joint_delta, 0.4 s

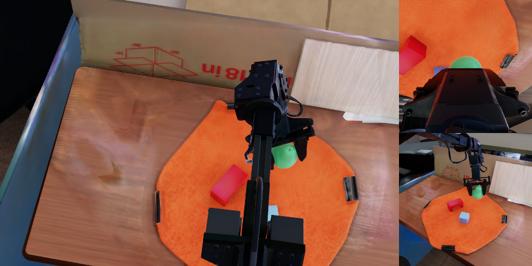R joints 3 26 -7 -16 92 -16, 338 -27 78, -35 -30 -89, 40 -90 15, 37. Camera -12 39 972, 37 7 -92, 18 -98 0

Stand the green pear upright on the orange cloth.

R489548508460502484494
